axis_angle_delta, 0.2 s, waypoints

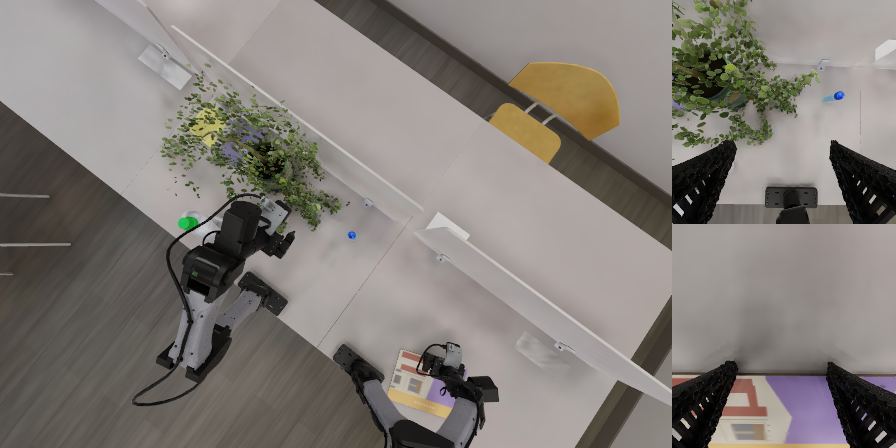R 201 -454 13, 4 1 -100, 32 -95 0, 93. L 272 277 315, 46 0 -89, 2 -100 1, 94. Camera 329 123 957, 6 4 -100, 60 -80 0

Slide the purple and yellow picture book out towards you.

right position: -3.7 -2.3 0.1; rotation: -0.07 0.82 -0.56 4.2; gripper: 9.4
left position: 0.0 0.0 0.0
